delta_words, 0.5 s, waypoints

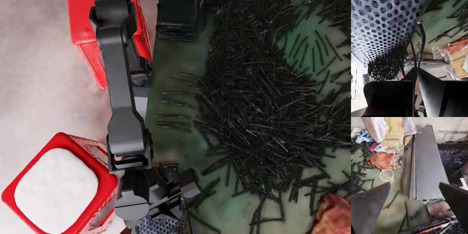R 169 480 -350, 75 66 -8, -10 -1 -99, 86. L 3 574 -88, 48 63 -61, 87 -23 44, 2. Camera 747, 0 97 26, 100 0 0

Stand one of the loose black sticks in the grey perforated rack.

R right 0 L down 10 ccw 1 close 2
